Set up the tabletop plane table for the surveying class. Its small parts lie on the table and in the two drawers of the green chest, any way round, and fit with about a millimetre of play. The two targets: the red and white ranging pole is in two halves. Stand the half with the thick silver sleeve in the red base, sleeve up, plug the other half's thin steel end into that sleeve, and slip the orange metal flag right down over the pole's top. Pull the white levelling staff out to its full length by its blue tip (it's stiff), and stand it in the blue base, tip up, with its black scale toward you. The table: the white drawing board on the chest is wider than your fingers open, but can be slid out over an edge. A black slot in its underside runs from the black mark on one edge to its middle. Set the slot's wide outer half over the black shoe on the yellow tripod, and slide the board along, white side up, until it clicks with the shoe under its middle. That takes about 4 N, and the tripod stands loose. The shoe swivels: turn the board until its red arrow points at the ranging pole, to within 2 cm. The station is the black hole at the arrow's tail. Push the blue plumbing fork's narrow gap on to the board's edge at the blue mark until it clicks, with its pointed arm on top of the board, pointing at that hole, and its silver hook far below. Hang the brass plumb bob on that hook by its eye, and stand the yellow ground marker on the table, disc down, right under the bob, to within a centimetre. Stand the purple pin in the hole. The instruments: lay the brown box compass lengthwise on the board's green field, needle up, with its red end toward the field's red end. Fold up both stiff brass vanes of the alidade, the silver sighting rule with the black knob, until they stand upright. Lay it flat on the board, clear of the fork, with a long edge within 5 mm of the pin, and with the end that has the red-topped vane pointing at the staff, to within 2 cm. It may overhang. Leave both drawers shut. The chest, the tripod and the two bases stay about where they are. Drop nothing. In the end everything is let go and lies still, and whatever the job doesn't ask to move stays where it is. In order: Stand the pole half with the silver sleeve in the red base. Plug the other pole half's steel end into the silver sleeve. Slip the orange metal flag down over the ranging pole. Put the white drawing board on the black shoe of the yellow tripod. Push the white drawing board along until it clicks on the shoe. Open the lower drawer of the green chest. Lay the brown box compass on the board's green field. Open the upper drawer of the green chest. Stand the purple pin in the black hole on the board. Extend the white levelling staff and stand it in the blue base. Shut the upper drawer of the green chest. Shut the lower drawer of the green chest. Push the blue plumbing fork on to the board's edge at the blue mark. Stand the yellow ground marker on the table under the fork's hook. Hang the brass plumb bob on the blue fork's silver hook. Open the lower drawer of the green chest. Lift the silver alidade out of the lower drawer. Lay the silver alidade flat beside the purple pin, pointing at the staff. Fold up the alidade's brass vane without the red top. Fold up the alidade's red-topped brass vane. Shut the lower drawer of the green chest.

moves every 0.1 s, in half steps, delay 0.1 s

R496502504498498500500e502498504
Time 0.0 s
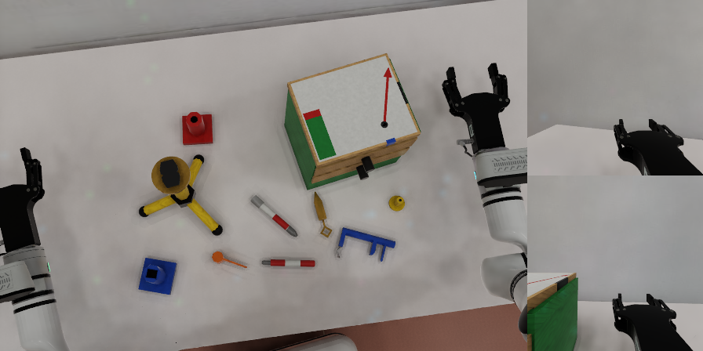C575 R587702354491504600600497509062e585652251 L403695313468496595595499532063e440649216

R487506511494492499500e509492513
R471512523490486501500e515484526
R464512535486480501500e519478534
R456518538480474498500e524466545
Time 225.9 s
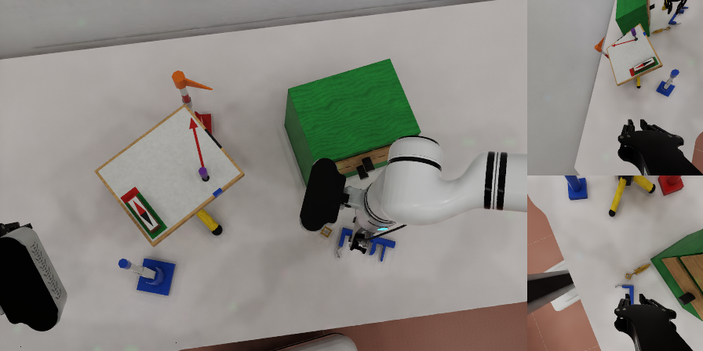C575 R541723289499600500526500597026e590619282 L425678279495585552533551421022e398575206

hold
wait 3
R500510500
R500520502
R498528502
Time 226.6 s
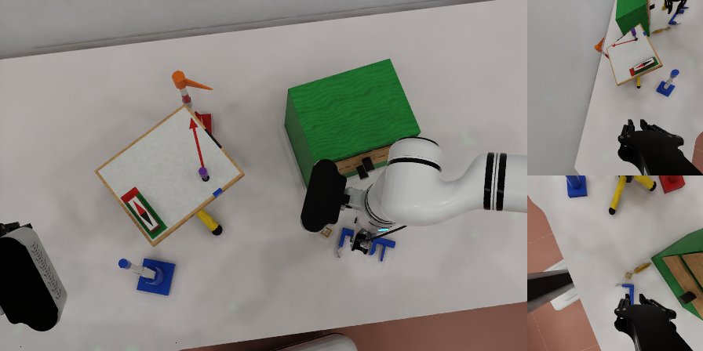C575 R541725289500600500526500597026e590620281 L425678279495585552533551421022e398575206

R498526500
R498524498
R496516500
R496512500
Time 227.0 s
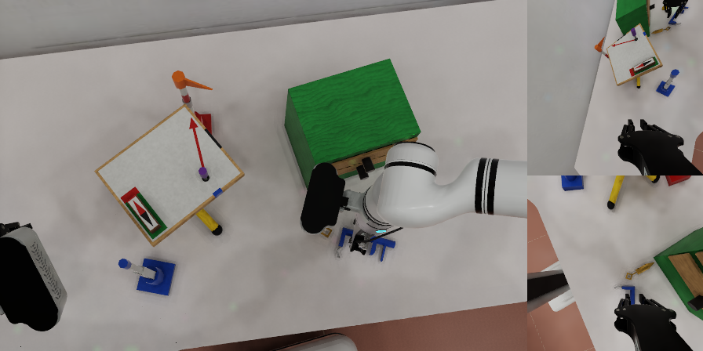C575 R541729290500600500526500597026e589622280 L425678279495585552533551421022e398575206

R496514500
R498516500
R498512500
R498510500
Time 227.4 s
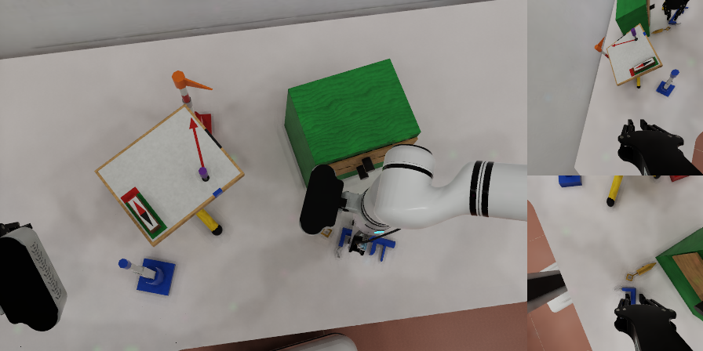C575 R541731290500600500526500597026e588624280 L425678279495585552533551421022e398575206

R498512500
R498508498
R498504498
hold
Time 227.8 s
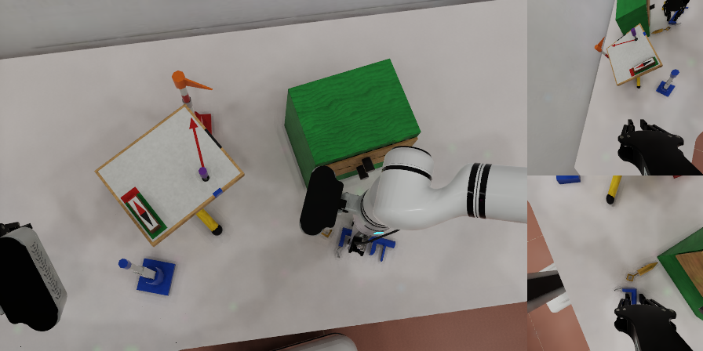C575 R542733290500600500526500597026e588624280 L425678279495585552533551421022e398575206

hold
hold
hold
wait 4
R500500500500500500473 L500500500500500500506
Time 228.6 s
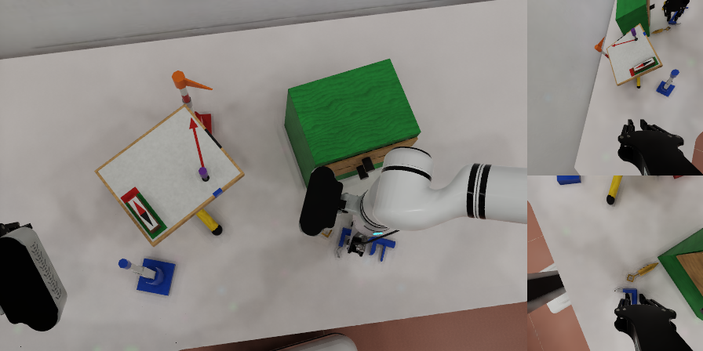C575 R541733289500600500526500597026e588625279 L425678279495585552533551421022e398575206

R500500500500500500473 L500500500500500500505
R500500500500500500485
R500500500500500500489
R500500500500500500489
